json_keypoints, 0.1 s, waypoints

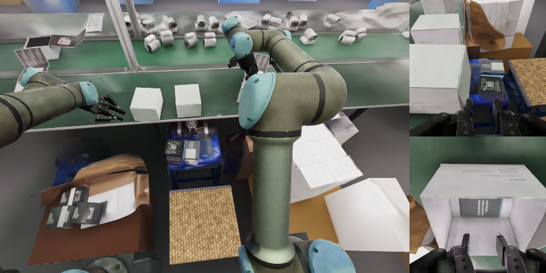R 746 -346 97, -22 -53 -82, 92 -39 0, 39. L 602 300 83, -8 -77 -64, -99 11 0, 30. Camera 74 9 737, 51 -8 -86, -10 -99 4
{"right": {"points": [772.1, -283.0, 195.4, 718.6, -334.7, 96.8, 772.5, -357.7, 97.0]}, "left": {"points": [612.3, 391.6, 159.9, 577.6, 302.4, 83.3, 627.0, 297.0, 83.4]}}

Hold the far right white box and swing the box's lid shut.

{"right": {"points": [772.7, -283.4, 210.1, 722.7, -337.3, 112.1, 768.4, -357.0, 112.3]}, "left": {"points": [612.8, 391.4, 160.4, 577.7, 302.7, 83.5, 627.7, 297.1, 83.5]}}
